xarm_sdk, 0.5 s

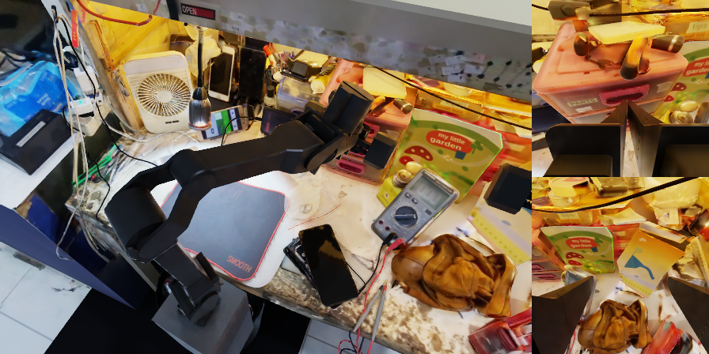R 348 -225 280, 77 1 -63, 2 -100 1, 86. L 422 92 202, 86 -10 -51, -12 -99 -1, 0. Camera -95 4 720, 50 30 -81, 49 -87 -2
right.set_servo_cartesian([347.7, -224.8, 280.3, 179.1, -50.7, 2.0])
right.set_gripper_position(846)
left.set_servo_cartesian([422.0, 91.5, 201.9, -179.3, -59.5, -7.6])
left.set_gripper_position(0)

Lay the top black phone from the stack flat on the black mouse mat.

right.set_servo_cartesian([347.7, -224.9, 280.5, 179.1, -50.7, 2.0])
left.set_servo_cartesian([330.8, 78.4, 166.0, -180.1, -34.0, 5.0])
left.set_gripper_position(740)
